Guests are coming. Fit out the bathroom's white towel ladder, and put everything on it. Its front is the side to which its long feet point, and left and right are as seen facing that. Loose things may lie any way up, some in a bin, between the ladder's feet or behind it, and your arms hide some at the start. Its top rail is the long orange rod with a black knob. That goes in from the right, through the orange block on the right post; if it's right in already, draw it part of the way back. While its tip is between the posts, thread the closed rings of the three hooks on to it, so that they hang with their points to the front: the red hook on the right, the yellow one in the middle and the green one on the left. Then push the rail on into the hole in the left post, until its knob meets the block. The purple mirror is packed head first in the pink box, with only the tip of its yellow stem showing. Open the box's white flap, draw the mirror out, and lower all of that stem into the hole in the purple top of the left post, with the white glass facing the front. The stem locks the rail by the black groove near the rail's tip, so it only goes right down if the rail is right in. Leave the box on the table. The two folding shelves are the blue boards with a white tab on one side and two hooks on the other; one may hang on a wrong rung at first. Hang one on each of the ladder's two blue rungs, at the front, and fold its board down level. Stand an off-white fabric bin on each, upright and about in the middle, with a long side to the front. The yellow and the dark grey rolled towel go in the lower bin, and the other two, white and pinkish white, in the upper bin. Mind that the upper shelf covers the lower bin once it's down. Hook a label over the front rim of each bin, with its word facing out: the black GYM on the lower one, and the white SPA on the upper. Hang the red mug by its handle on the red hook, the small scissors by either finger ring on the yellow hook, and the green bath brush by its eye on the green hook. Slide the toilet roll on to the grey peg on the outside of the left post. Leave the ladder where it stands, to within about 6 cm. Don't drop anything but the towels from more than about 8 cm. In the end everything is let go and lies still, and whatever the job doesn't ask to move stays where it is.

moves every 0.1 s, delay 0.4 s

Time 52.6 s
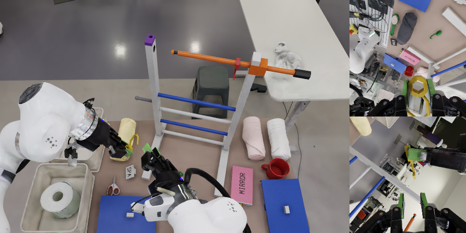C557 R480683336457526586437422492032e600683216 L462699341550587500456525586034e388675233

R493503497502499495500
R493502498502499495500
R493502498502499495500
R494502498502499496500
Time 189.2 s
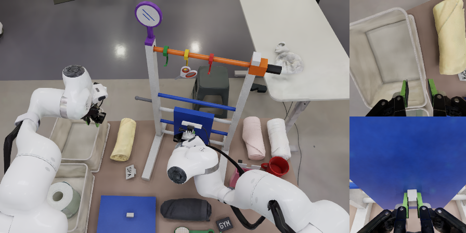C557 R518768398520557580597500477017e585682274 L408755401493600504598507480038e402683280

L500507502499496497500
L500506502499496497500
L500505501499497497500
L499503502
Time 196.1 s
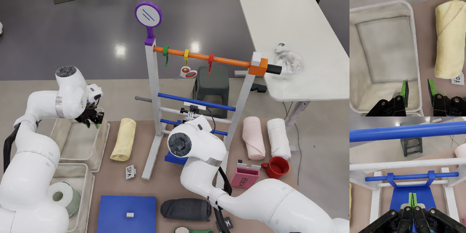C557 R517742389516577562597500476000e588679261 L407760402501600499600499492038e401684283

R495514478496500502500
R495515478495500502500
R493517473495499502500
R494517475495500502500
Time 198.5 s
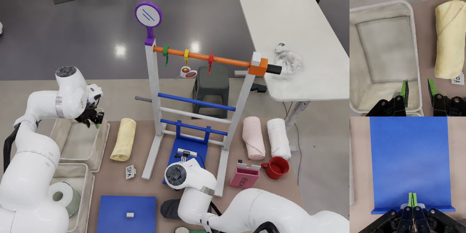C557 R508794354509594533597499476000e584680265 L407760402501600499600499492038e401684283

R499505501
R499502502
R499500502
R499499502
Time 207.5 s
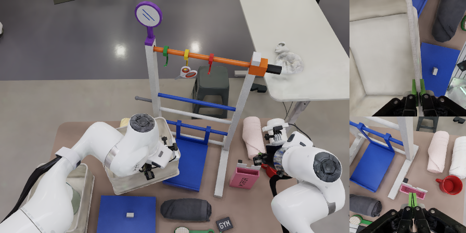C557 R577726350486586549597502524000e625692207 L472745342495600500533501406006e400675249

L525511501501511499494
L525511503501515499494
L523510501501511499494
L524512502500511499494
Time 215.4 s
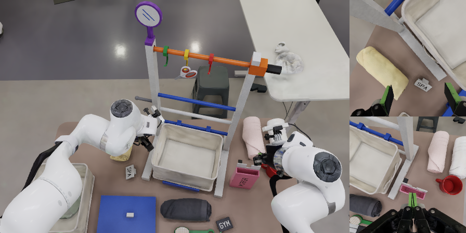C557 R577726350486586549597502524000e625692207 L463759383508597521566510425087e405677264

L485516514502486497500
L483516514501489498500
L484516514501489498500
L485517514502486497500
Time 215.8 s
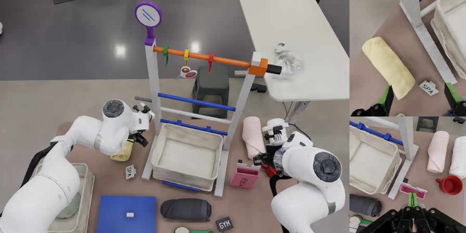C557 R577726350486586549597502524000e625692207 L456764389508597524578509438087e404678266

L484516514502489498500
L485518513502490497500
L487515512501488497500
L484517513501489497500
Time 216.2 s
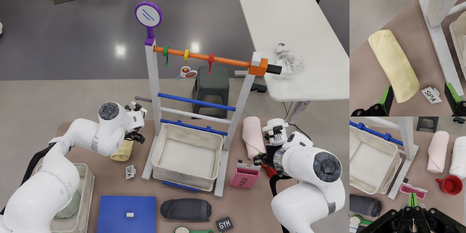C557 R577726350486586549597502524000e625692207 L449770394507596527589506455087e404678268

L493510508501494499500
L496506506501496499500
L493506505501494499500
L490509507501494499500
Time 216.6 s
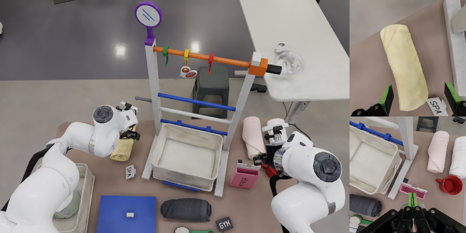C557 R577726350486586549597502524000e625692207 L442777399506595530596503471087e404680271

L494508506501496499500
L497506505500497499500
L496505504500497499500
L496505504500497499500
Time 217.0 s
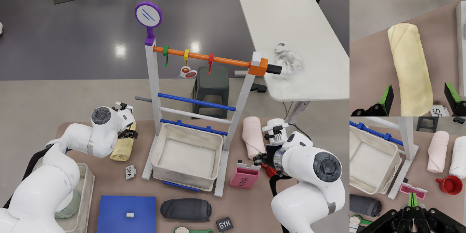C557 R577726350486586549597502524000e625692207 L439781402505595532598502480087e405680274

L496505505501497499500
L497505504500497499500
L498503503
hold
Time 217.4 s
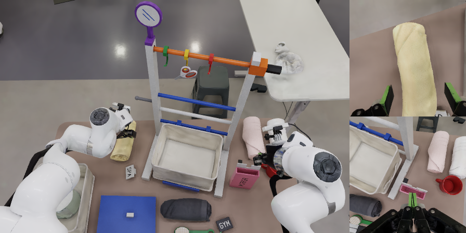C557 R577726350486586549597502524000e625692207 L436783403505594533599500485087e405681275

hold
hold
hold
L502515500500498501500
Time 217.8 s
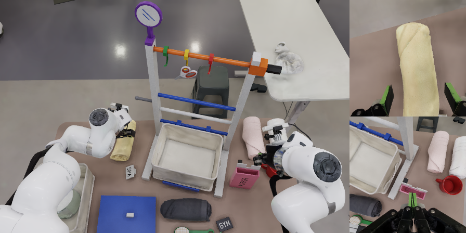C557 R577726350486586549597502524000e625692207 L435785404505594534599499488087e405682276

L502529500500497501500
L502525501
L501518505
L500513505
L501518506
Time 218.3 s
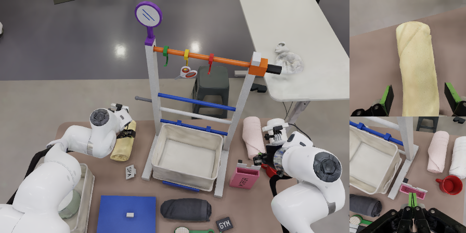C557 R577726350486586549597502524000e625692207 L436788404504594533599500489087e405682277

L501513506
L501507504
L501506503
L501510503
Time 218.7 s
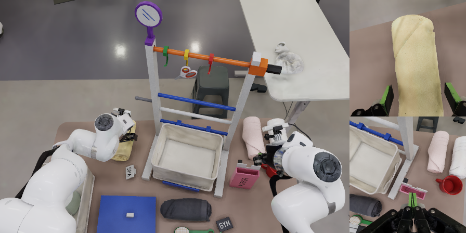C557 R577726350486586549597502524000e625692207 L436797405503594533600500490087e407685282

L501508504
L501506503
L501505503
L500507504
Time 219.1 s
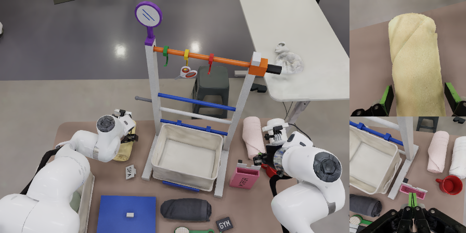C557 R577726350486586549597502524000e625692207 L436801407503594533600501491087e409687285

L501505503
L501502502
hold
L500500500500500500460
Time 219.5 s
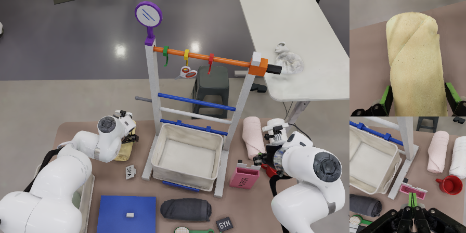C557 R577726350486586549597502524000e625692207 L436804408503594533600501491087e409688287

L500500500500500500460
L500500500500500500460
L500501499500500500460
L500502499500500500460
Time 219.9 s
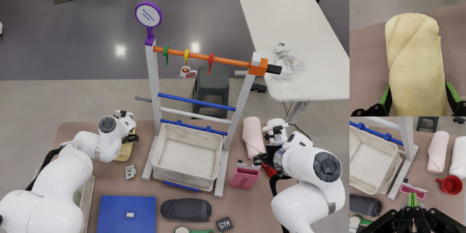C557 R577726350486586549597502524000e625692207 L436805408503594533600500491085e410689288

L500502499500500500460
L500502499500500500460
L500502499
hold
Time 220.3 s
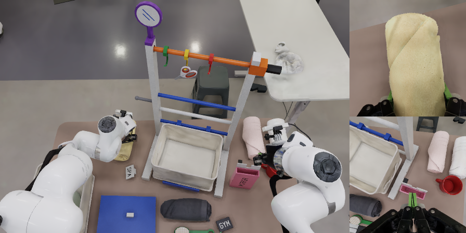C557 R577726350486586549597502524000e625692207 L436804409503594534600500491070e409688288

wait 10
L499486499
L499471499
L502455498500496499490
L504452496500493498490
L508456493500487497490
L511458492500483496490
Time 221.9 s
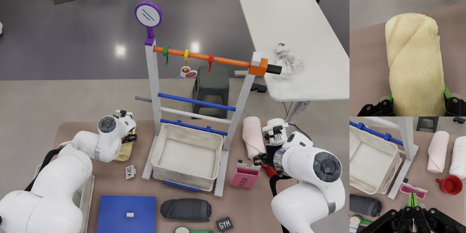C557 R577726350486586549597502524000e625692207 L436804408503594534600500491070e409688288

L514456490500482496490
L516456490500482496490
L518457490500482497490
L521459490501482497490
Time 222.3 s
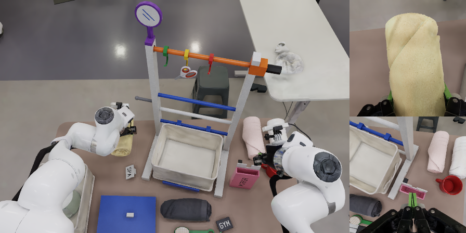C557 R577726350486586549597502524000e625692207 L439784406502594534600496505070e407683278

L525461489501482497490
L527464487501481497490
L528472488502483498490
L529479489502485499490
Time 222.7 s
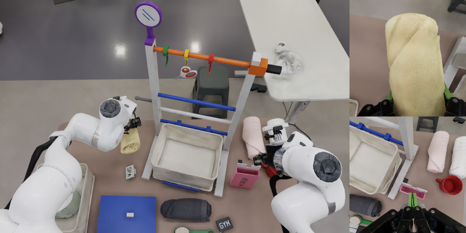C557 R577726350486586549597502524000e625692207 L446767402499594534594489532070e406680272

L520487492502488499490
L522489493502488499490
L527491491503486498490
L528493490503489499490
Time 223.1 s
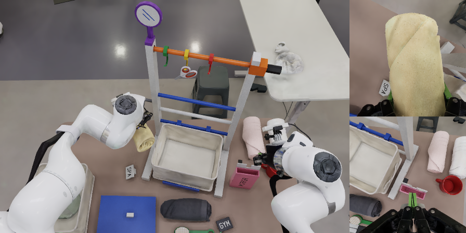C557 R577726350486586549597502524000e625692207 L459755396494594534582485555070e407679269

L527493492503489500490
L526494493503487499490
L529494492503488499490
L531496493504488499490
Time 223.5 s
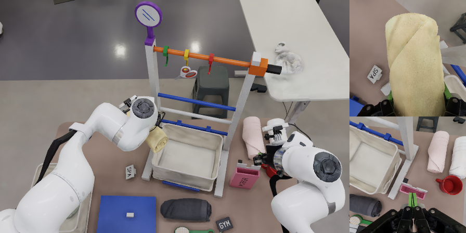C557 R577726350486586549597502524000e625692207 L470752392490593535571481568070e410680269

L530496495505488499490
L532497495505489499490
L532497495505488498490
L531497498506488498490
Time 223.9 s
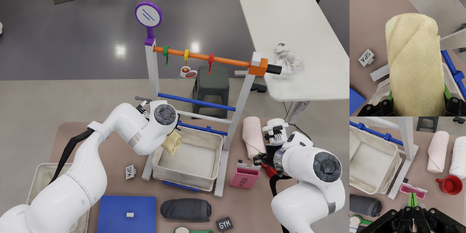C557 R577726350486586549597502524000e625692207 L482751388486592537557478579070e416682271

L533498498506489498490
L534501497506489498490
L533500498507488498490
L531500499507489498490
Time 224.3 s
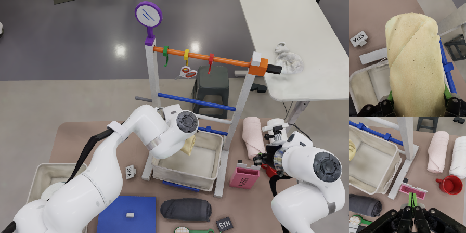C557 R577726350486586549597502524000e625692207 L493752386482590539544472585070e421685274

L521513500504493499490
L508525503502497499490
L500518505
L501516503
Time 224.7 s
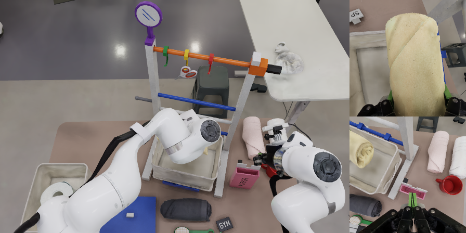C557 R577726350486586549597502524000e625692207 L509754384477587544527462589070e431691277

L501520502
L501519502
L501521504
L500520504
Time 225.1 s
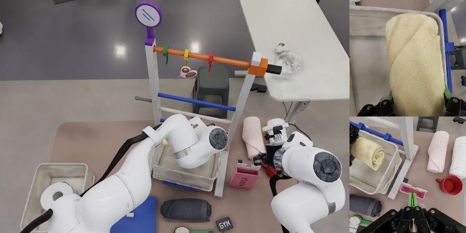C557 R577726350486586549597502524000e625692207 L513764385476586545523460589070e436695279

L500517503
L502518504
L501513503
L501518502
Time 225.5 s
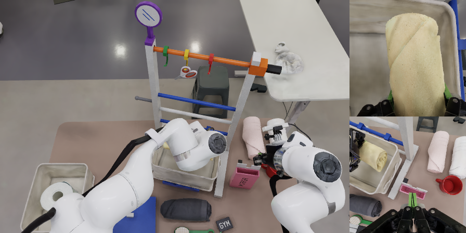C557 R577726350486586549597502524000e625692207 L513772385476586545523460589070e437696280

L501510503
L501504503
L500503502
L501508502
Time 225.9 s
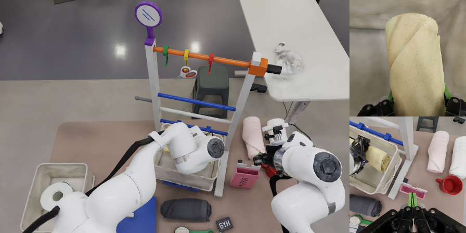C557 R577726350486586549597502524000e625692207 L513783386476586545523460589070e438698282

L501506503
L501502503
L501501502
L501503502
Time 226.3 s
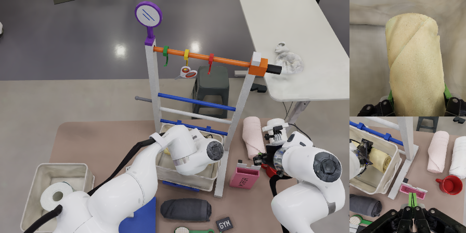C557 R577726350486586549597502524000e625692207 L513788386476586545523460589070e439699283

L501504502
L501502502
L501501502e504501496
Le504501496
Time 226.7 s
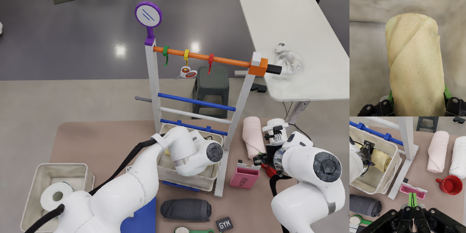C557 R577726350486586549597502524000e625692207 L514791387476586545523460589070e440700284

hold
hold
hold
L501500500500500500514
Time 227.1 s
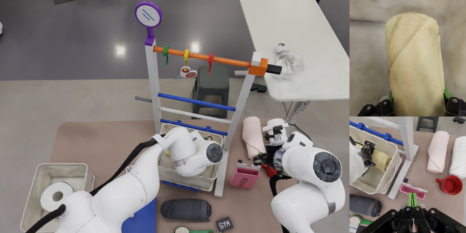C557 R577726350486586549597502524000e625692207 L514792387476586545523460589070e441701283

L500500500500500500514
L500500500500500500514
L501499500500500500507
L501497501
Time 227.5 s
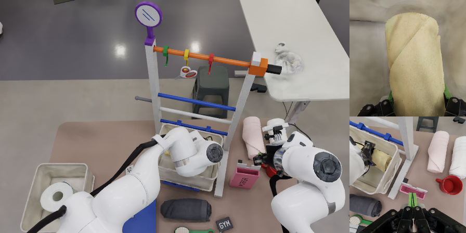C557 R577726350486586549597502524000e625692207 L514792387476586545523460589070e441701283

L500498500
hold
hold
hold
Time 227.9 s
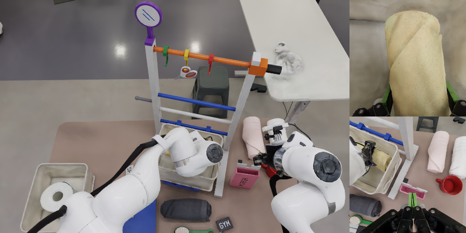C557 R577726350486586549597502524000e625692207 L514792387476586545523460589083e441701283

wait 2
L503487493
L507474486
L506474486
L506477487
L507478488
L506477488
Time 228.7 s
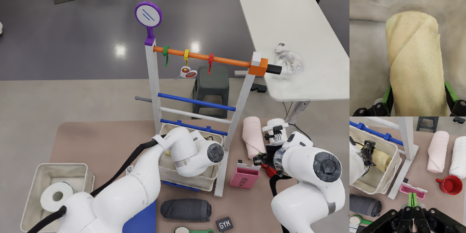C557 R577726350486586549597502524000e625692207 L514791387476586545523460589083e441701283

L504475487
L504476488
L504479489
R491507496499496498540 L491479494499505501500
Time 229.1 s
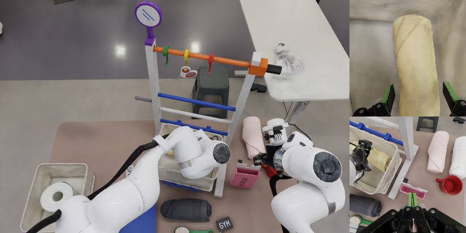C557 R577726350486586549597502524000e625692207 L518778380476586545523460589083e440697278

R481514493497491496540 L478482501497510502500
R475517491496490495540 L470477504497512501500
R486508496498494497540 L483484500498507500500
R486507495498494497540 L484490497499507501500
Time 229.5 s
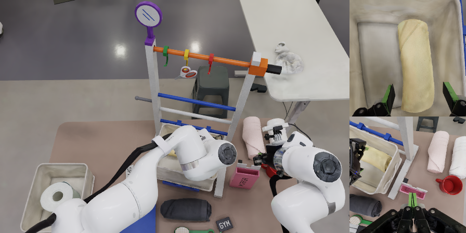C557 R576727350486586549597502525001e625692207 L519768375476586545524460588083e437693275

R482511493497491497540 L480490498498510502500
R475516491496490496540 L468480500498512502500
R485509496498494497535 L477485499499508501500
R487508494498494497526 L482491496499507501500
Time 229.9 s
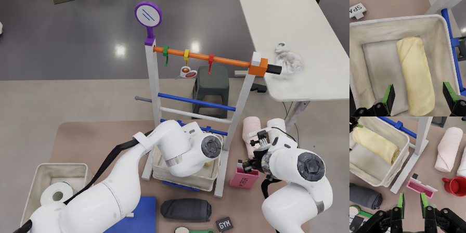C557 R569732347486589544594498535032e626691210 L510759376480587545535463586083e429687272

R483511491497491497516 L480491496499510502500
R476515490496490496506 L468481497499512501500
R485510495498494497500 L476486497499508500500
R486508494498493497500 L480492496499507501500
